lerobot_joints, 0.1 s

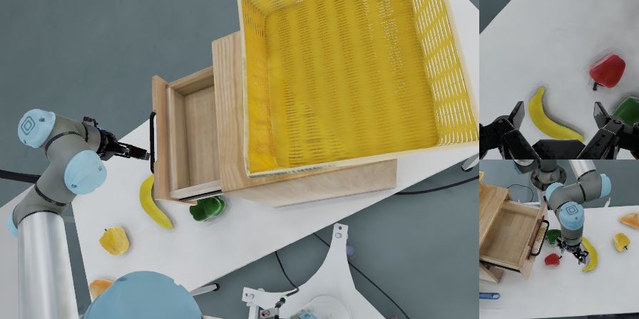R joints 140 -112 -87 -67 90 60, 523 412 187, 6 7 -100, -16 -98 -8, 88. Camera 350 -251 887, 20 43 -88, 9 -90 -42
{"j1.pos": 139.9, "j2.pos": -111.5, "j3.pos": -86.5, "j4.pos": -66.7, "j5.pos": 89.5, "j6.pos": 59.7, "grip.pos": 100}

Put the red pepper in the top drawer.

{"j1.pos": 140.9, "j2.pos": -110.8, "j3.pos": -89.0, "j4.pos": -65.8, "j5.pos": 86.6, "j6.pos": 64.2, "grip.pos": 100}
